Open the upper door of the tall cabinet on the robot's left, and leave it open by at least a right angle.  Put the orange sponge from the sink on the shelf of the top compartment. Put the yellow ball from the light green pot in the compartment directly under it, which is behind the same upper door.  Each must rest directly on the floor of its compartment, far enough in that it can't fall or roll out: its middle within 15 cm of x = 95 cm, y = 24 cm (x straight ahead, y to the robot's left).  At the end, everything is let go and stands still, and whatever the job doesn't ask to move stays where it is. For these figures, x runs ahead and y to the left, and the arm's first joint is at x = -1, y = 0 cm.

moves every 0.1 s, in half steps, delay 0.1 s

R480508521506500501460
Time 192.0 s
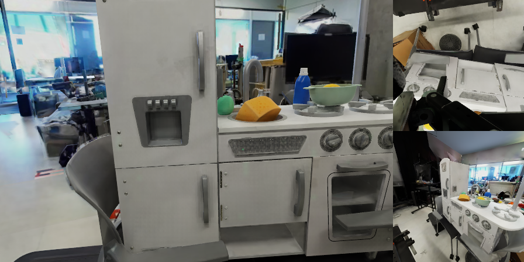C513 R577455308499597526403505477088e629409184

R462516543509500503460
R459518546509500503463
R448524555509502503473
R442526564512502504484
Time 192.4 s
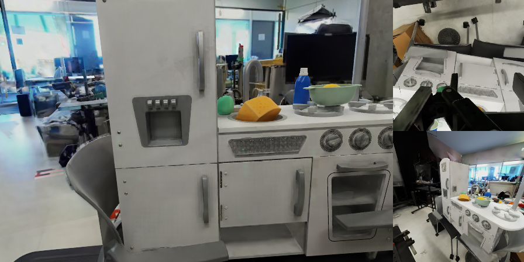C513 R572457313498596530403505476055e628406187

R435526571515502504493
R433530575516502506500
R435530579516504506500
R439528581515504504500
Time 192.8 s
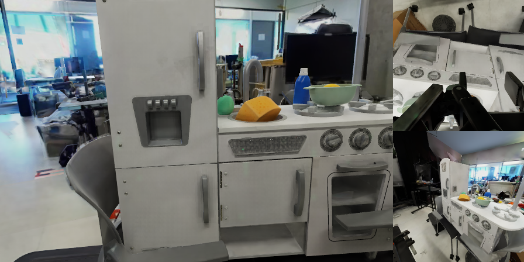C513 R562461322494593536403503476048e624402194

R440528582517504503500
R440526582518504502500
R440522585518504502500
R438520586518504502500
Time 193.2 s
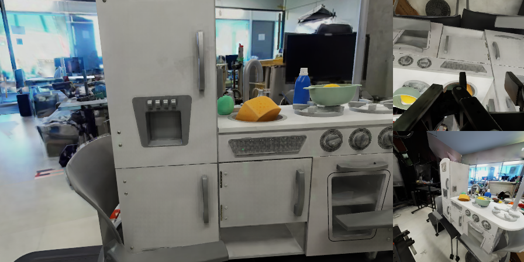C513 R553467332492590544403502477048e618397202

R436520587517502503500
R435520589517502503500
R433520590517502503500
R431520591517502503500
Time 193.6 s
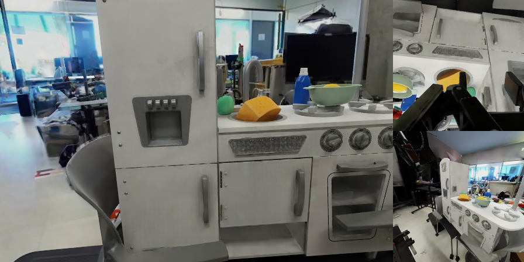C513 R545470342491586550402502478048e613394210

R429520590518502505500
R429520590516502506500
R428522589516502506500
R428522589516502506500
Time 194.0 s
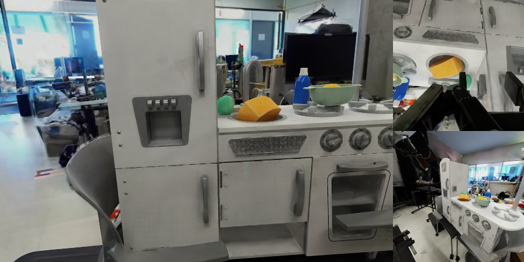C513 R535475354490581558402503479048e606392225

R426520590516500509500
R424520591516500509500
R423520592515500511500
R420520592515500511500
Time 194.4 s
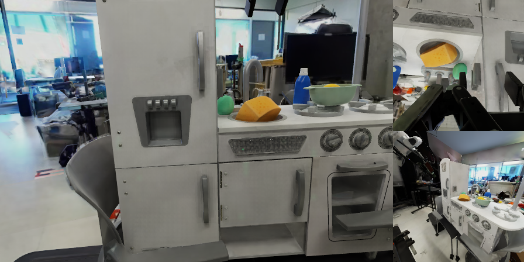C513 R527478363490576564402504480048e604392238

R420520592515500511500
R425520588514500510500
R442514571510502508500
R448510562509502506500
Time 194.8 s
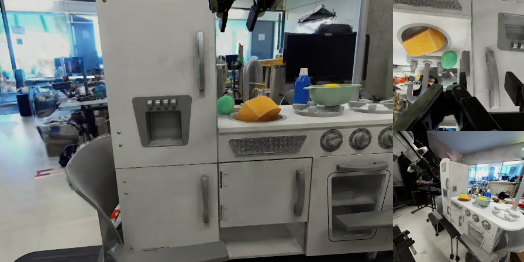C513 R517482373486571569402501479048e605395256

R457506554509502503500
R464502549511504502500
R469502546510504500500
R474500540508504502500
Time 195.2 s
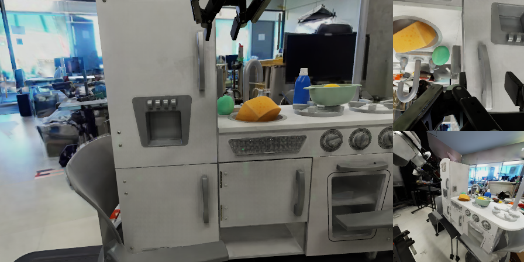C513 R511485380484568571402500479048e604399266

R479498536508502502500
R482498534507502500500
R485498532507502500500
R484498530507502500500
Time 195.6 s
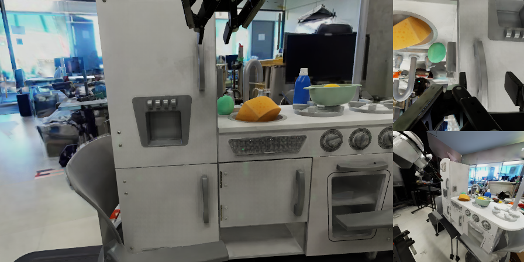C513 R508486383484567572402499479048e603401270

R485498527509502499500
R490496524507502500500
R492494520507504500500
R497492517506504498500
